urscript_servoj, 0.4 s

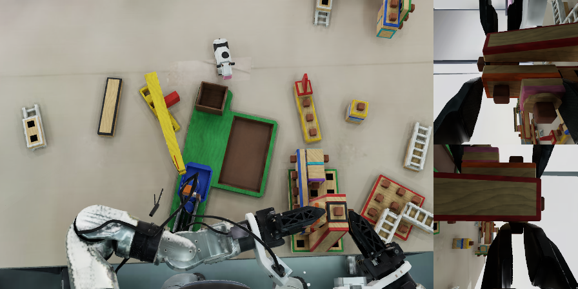R joints -45 -122 108 -35 -25 -5 -72, 193 -214 171, 87 50 0, 0 0 100, 13. L joints -71 31 -90 -29 27 30 7, 196 -155 155, 23 -97 -3, -2 3 -100, 63. Camera 78 5 928, 31 -1 -95, -2 -100 0
servoj([-0.7780, -2.1360, 1.8840, -0.6183, -0.4378, -0.0920, -1.2517]) # right
rq_move(215) # right
servoj([-1.2318, 0.5430, -1.5646, -0.5123, 0.4678, 0.5152, 0.1226]) # left
rq_move(58) # left

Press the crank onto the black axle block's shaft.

servoj([-0.7788, -2.1390, 1.8836, -0.6135, -0.4365, -0.0848, -1.2461]) # right
rq_move(255) # right
servoj([-1.2323, 0.5426, -1.5672, -0.5190, 0.4693, 0.5198, 0.1210]) # left
rq_move(1) # left
